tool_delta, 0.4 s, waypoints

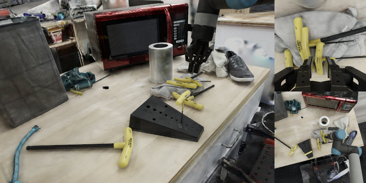R 195 284 669, -20 97 -14, 82 25 51, 23. Camera 369, -4 48 88, 100 8 0

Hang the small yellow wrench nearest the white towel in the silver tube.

R508505533501499501501
